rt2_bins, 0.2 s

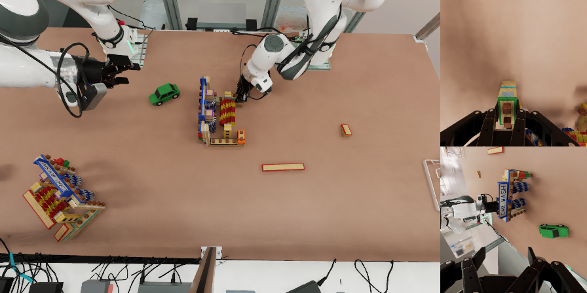R 403 -264 373, -46 59 -66, 10 -71 -70, 82. L 284 103 50, 0 -26 -96, 100 0 0, 32. Camera 839 24 935, -32 0 -95, -1 100 0

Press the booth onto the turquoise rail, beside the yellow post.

0 128 128 128 128 128 128 18 129 126 131 127 126 128 87
